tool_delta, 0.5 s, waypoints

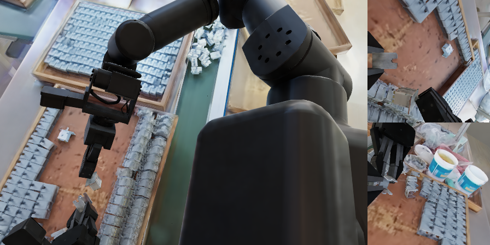R -219 585 151, -38 60 -71, -30 64 70, 6. L -230 642 67, -13 64 75, 86 -31 41, 21. Camera 830, 0 91 42, 100 0 0

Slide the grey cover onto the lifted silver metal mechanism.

R527524479492505511494 L500500500500500500479
